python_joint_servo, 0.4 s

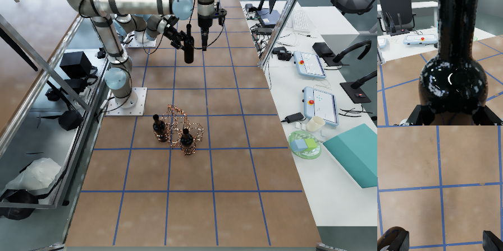R joints 91 -89 89 -94 -92 5, 520 -234 339, 4 -2 -100, -6 -100 2, 88. L joints -133 -107 -126 27 105 -8, 427 -105 249, 81 -40 -44, -44 -90 1, 68. Camera 441 -1060 896, -1 49 -87, 100 0 -1
right.servo_j([1.584, -1.546, 1.560, -1.647, -1.602, 0.085])
right.gripper.move(0.088)
left.servo_j([-2.329, -1.876, -2.205, 0.477, 1.824, -0.146])
left.gripper.move(0.068)

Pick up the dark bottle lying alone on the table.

left.servo_j([-2.361, -1.863, -2.218, 0.492, 1.797, -0.122])
left.gripper.move(0.028)
